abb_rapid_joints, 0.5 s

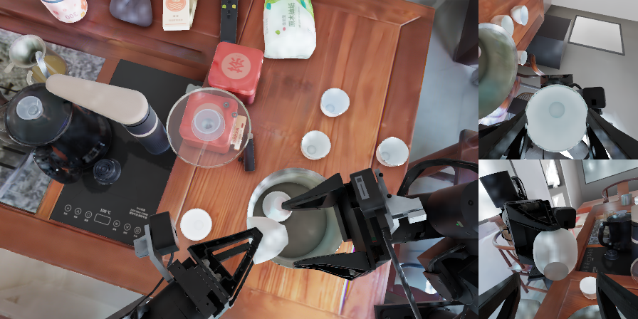R joints 29 72 21 50 -65 16, 175 -39 223, -7 100 0, 96 7 -28, 71. L joints -68 49 24 14 -16 -105, 163 23 230, 60 -78 -18, 27 -2 96, 55. Camera 173 38 630, 24 -2 -97, -6 -100 1
T_ROB_R: MoveAbsJ [28.7,71.7,21.3,50.0,-65.3,15.9], vmax, fine, tool0;
T_ROB_R: g_MoveTo 71.1;
T_ROB_L: MoveAbsJ [-68.4,49.5,24.3,14.3,-15.9,-104.5], vmax, fine, tool0;
T_ROB_L: g_MoveTo 54.9;

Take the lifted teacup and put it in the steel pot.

T_ROB_R: MoveAbsJ [34.0,75.5,23.2,53.4,-60.0,16.4], vmax, fine, tool0;
T_ROB_R: g_MoveTo 71.9;
T_ROB_L: MoveAbsJ [-68.4,49.5,24.3,14.0,-15.9,-104.5], vmax, fine, tool0;
T_ROB_L: g_MoveTo 49.1;
